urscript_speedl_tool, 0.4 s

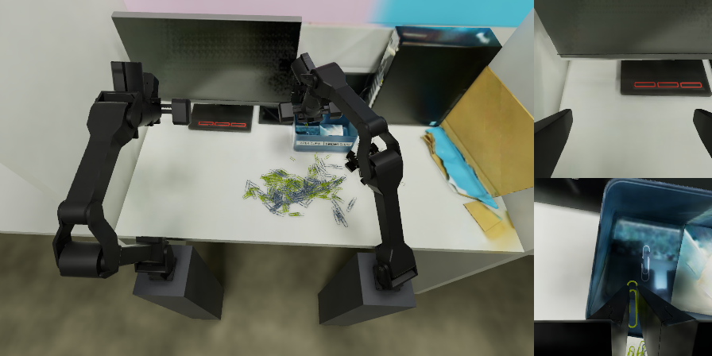R 128 710 632, -3 96 29, 99 -1 12, 4. L -276 567 546, 1 67 74, 100 2 -4, 86. Camera 830, 0 86 51, 100 0 0

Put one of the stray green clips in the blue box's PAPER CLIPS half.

speedl(in_tool([-0.028, 0.076, 0.170, -0.05, -0.22, 0.16]), a=5) # right
rq_move(255) # right
speedl(in_tool([0.000, 0.000, 0.000, 0.00, 0.00, 0.00]), a=5) # left
rq_move(0) # left
